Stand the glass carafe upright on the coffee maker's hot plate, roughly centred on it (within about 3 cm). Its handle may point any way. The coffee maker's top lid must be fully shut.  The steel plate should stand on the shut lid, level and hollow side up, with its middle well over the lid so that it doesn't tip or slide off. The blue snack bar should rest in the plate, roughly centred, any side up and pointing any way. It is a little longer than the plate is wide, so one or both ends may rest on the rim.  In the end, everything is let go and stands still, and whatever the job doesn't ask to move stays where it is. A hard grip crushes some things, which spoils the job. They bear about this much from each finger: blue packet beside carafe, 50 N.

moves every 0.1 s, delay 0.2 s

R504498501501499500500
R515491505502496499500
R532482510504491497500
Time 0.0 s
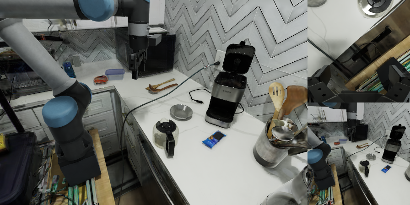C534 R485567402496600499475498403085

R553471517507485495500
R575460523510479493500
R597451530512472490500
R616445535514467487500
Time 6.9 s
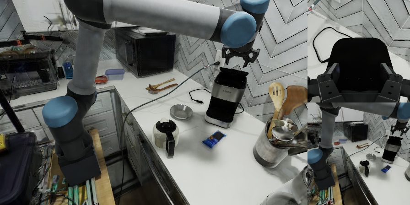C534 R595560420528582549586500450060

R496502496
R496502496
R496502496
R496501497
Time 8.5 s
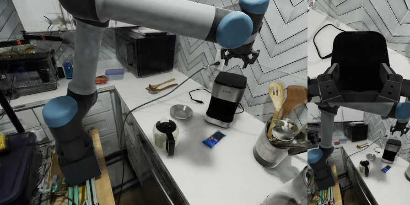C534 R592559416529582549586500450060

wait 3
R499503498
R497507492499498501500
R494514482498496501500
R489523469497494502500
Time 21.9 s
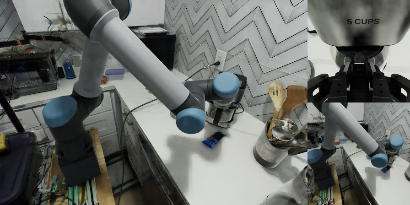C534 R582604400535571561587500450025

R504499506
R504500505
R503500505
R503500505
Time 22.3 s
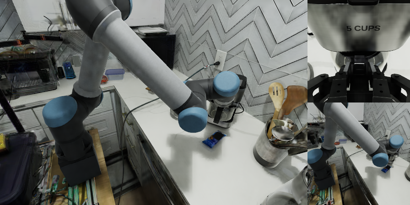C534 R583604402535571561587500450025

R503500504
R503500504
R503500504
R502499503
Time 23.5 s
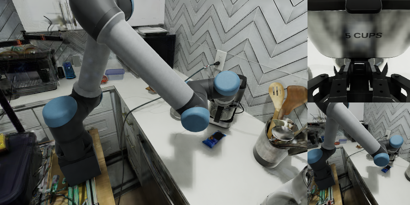C534 R585605404535571561587500450025

R500502501
R500502501
R500502501
R500502501
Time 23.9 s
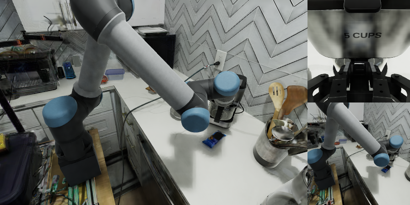C534 R585605404536571561587500450025

R499502501
R499502501
R499502501
R499502501
R499502501
R499502501
R499502501
R499502501
R499502501500500500525
R499502500500500500525
R499502500500500500525
R499502500500500500525
R497497496500500500520
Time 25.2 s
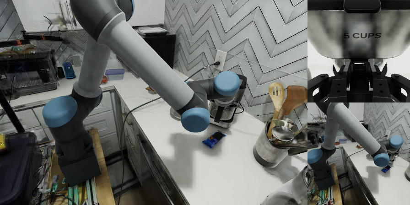C534 R585605404536571561587500450025

R494493493500500501505
R492489489
R491485487
R490483485
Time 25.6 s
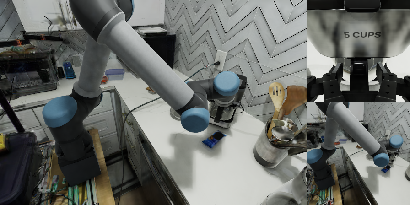C534 R585605404536571561587499450050

R490482484
R490482484
R490481484
R490481484
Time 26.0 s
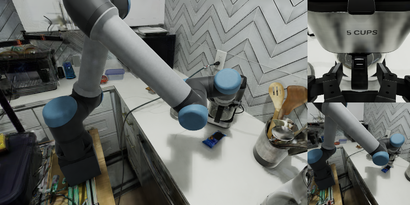C534 R583601401535571561587500450050

R490481484
R489481484
R489481484
R489480484
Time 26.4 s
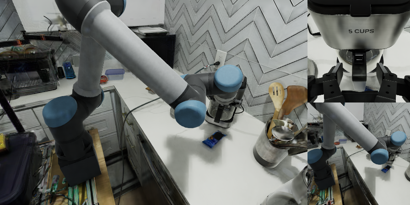C534 R581597397535571561587500450050

R489480484
R492484488
R494489491
R496493495
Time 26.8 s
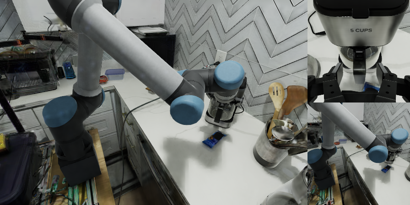C534 R579593393535571561587500450050

R497496497
R498497498
R498497499
R498498499
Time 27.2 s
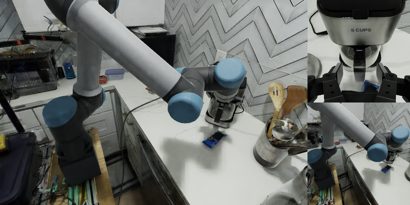C534 R578591392535571561587500450050

hold
hold
hold
hold
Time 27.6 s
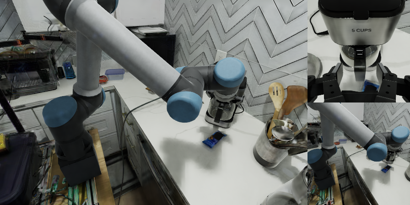C534 R577591391535571561587500450050

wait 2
R499503501501501501500
R495508503503504505500
R488517507505508511500
R480528511508513519500
R471538515510518527500
R463548519512522534500
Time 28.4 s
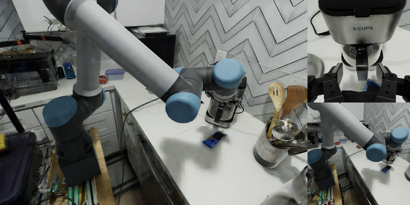C534 R576592392534571561585504447050

R455554523513526540500
R449558525513529544500
R444560526512530546500
R441559526511531547500
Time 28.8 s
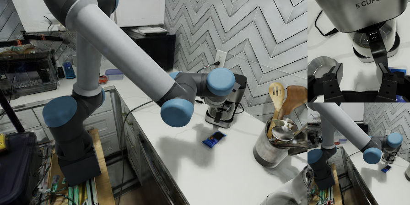C534 R568602396527573563570530435050

R441555526509530546500
R443550524507528543500
R448543521505525539500
R455536518504521533500
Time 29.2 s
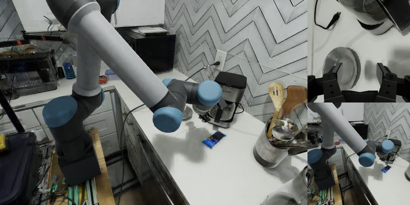C534 R555615402514575565535557426050

R466527513502515525500
R477518509501510516500
R487511505501505510500
R493507503500503505500
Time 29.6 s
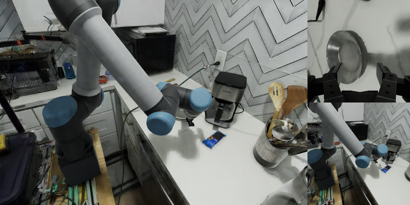C534 R544624406505575565504565424050

R496505502
R498504502
R498503501
R499502501
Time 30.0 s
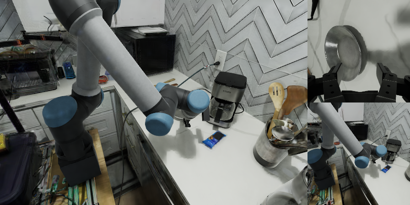C534 R541625407503575566498566425050

hold
hold
hold
hold
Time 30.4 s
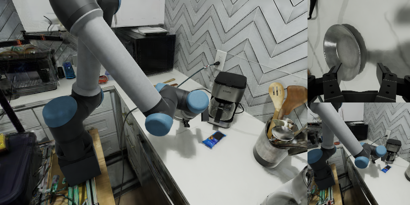C534 R541626407503576565497565424050

hold
R501504503501500500470
R502508507501500500470
R502513511501500500470
R502515514
R501517515500500500483
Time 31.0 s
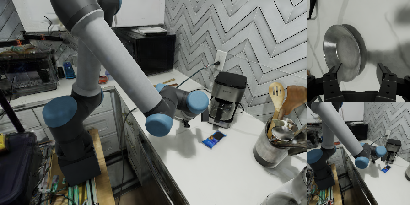C534 R541627408503575566497566425044

R501516515
R501515514
R501514513
R501513511
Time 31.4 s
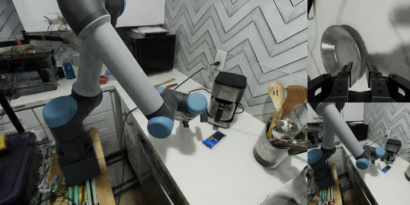C534 R541630411503575566497566425020

R501512510
R500509508
R500507506
R500505504500500500480
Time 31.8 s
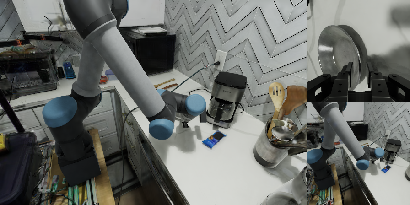C534 R542634414503576566497566425020

R500503503500500500480
R500502502500500500480
R500501502
R500501501500500501493
